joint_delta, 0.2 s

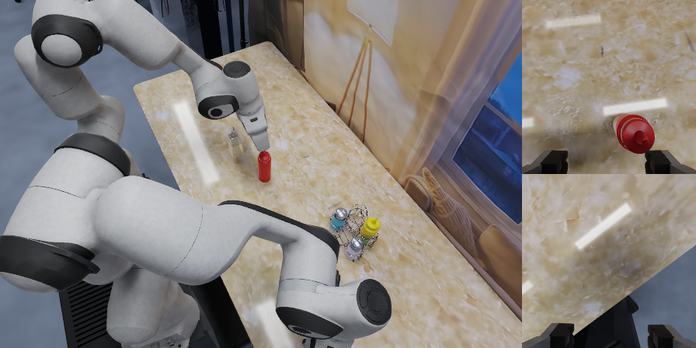R joints -26 -15 -12 -148 -3 118 49, 285 -450 235, -20 17 -96, -64 -76 0, 52. L joints -25 -6 15 -153 3 159 43, 446 136 194, 20 -5 -98, -19 -98 1, 54. Camera 117 -565 1082, 25 52 -82, 90 -44 -1

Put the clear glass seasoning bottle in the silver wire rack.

R500500500500500500500501 L531472512468532504485499
